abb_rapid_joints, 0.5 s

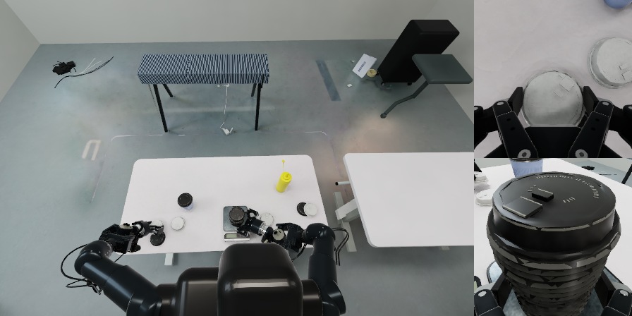R joints 53 -12 -29 70 71 32 11, 349 -12 65, 46 78 -44, 86 -50 0, 84. L joints -51 52 24 -63 -96 3 18, 324 437 38, 36 -21 -91, -34 -94 8, 76. Camera 56 4 1252, 49 -1 -87, -2 -100 1
T_ROB_R: MoveAbsJ [53.0,-12.4,-29.3,69.6,71.4,31.5,11.2], vmax, fine, tool0;
T_ROB_R: g_MoveTo 83.5;
T_ROB_L: MoveAbsJ [-51.3,52.3,24.1,-63.3,-95.9,2.6,18.0], vmax, fine, tool0;
T_ROB_L: g_MoveTo 75.6;

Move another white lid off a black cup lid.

T_ROB_R: g_MoveTo 78.1;
T_ROB_L: MoveAbsJ [-48.3,47.7,21.8,-57.0,-96.4,-5.3,16.7], vmax, fine, tool0;
T_ROB_L: g_MoveTo 69.2;
